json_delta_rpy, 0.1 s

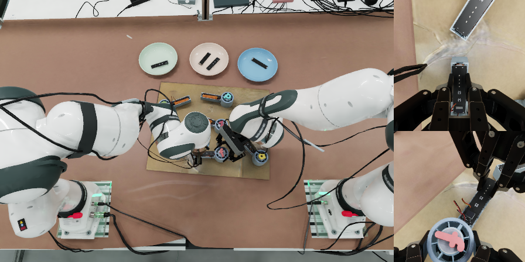R 178 -53 41, -33 52 -79, 84 55 1, 60. L 181 44 57, 0 1 -100, 100 0 0, 20. Camera -68 26 1037, 34 2 -94, -1 -100 -3

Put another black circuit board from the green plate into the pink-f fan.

{"right": {"grip": 0.22}, "left": {"grip": 0.00}}
